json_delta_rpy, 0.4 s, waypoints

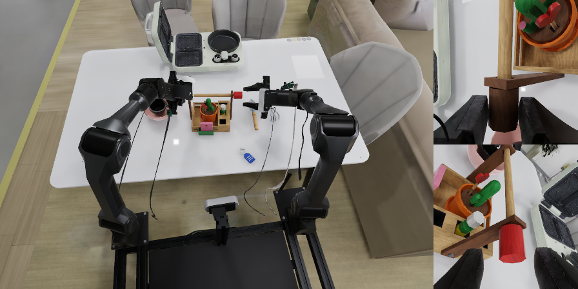R 428 -151 160, 43 82 -37, 71 -6 70, 40. L 462 99 152, 53 -30 -79, -82 7 -57, 24. Camera -188 3 885, 50 -3 -87, -7 -100 -1

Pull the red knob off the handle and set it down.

{"right": {"position": {"x": 21.6, "y": 21.7, "z": -12.7}, "rotation": {"roll": -1.2, "pitch": -0.5, "yaw": -1.5}, "grip": 0.47}, "left": {"position": {"x": 0.0, "y": 0.0, "z": -0.2}, "grip": 0.16}}
